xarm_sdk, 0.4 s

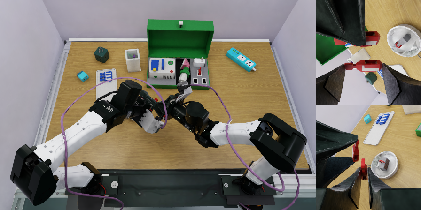R 278 61 163, 69 72 -6, 56 -59 -58, 10. L 290 108 172, 51 -49 -71, -51 50 -70, 61. Camera -172 50 947, 49 0 -87, 0 -100 0
right.set_servo_cartesian([277.9, 60.7, 163.4, -96.4, -54.2, -38.5])
right.set_gripper_position(107)
left.set_servo_cartesian([289.8, 108.1, 171.9, -135.4, 0.1, -134.1])
left.set_gripper_position(630)

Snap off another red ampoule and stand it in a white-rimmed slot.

right.set_servo_cartesian([367.1, -23.8, 169.9, -114.6, -73.7, -50.0])
right.set_gripper_position(0)
left.set_servo_cartesian([320.9, 144.8, 165.2, -142.8, -12.8, -110.4])
left.set_gripper_position(206)
